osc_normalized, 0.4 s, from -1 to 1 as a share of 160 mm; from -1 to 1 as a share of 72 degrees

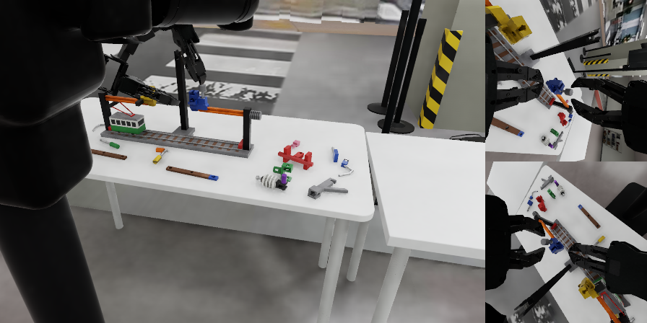R 586 -118 240, 19 -20 -96, 72 70 0, 32. L 559 -44 172, 56 -67 -49, -76 -64 1, 0. Camera -420 -484 559, 84 19 -50, 22 -98 1

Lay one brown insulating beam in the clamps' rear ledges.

[-0.019, 0.014, 0.052, 0.003, 0.003, 0.000, 0.20, 0.000, -0.004, -0.001, 0.000, 0.000, 0.000, 1.00]
